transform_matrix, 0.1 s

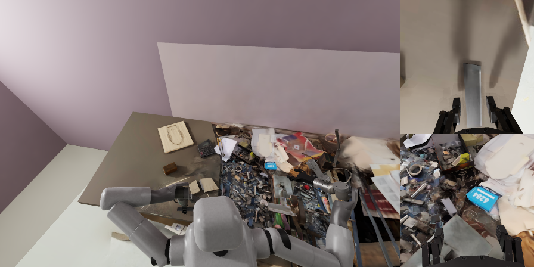R 362 -540 156, 72 40 -57, 49 -87 1, 72. L 243 157 24, -1 -1 -100, -100 9 1, 36. Camera -78 59 1095, 67 -3 -75, -7 -100 -3
right matrix: 0.493 0.492 0.717 0.362 0.286 -0.871 0.400 -0.540 0.821 0.008 -0.571 0.156; gripper: 0.072
left matrix: -0.086 -0.996 -0.008 0.243 -0.996 0.086 -0.011 0.157 0.012 0.007 -1.000 0.024; gripper: 0.036

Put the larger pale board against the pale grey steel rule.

left matrix: -0.092 -0.996 0.000 0.244 -0.996 0.092 -0.004 0.159 0.004 -0.001 -1.000 0.020
